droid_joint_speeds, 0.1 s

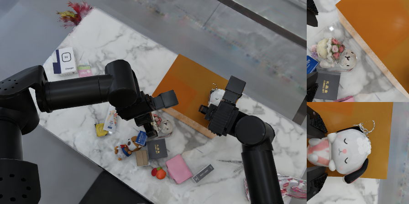R joints -49 -7 51 -63 -94 53 -62, 511 5 140, 30 6 -95, 13 -99 -2, 49. L joints -40 48 -57 -103 78 72 24, 371 195 113, 16 -13 -98, -63 -78 0, 82. Camera 185 57 1122, 24 16 -96, 55 -83 0

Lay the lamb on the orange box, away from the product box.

[-0.01, 0.01, 0.01, 0.03, -0.01, -0.02, -0.01, 0.17, 0.00, 0.00, 0.00, 0.00, 0.00, 0.00, 0.00, 0.00]
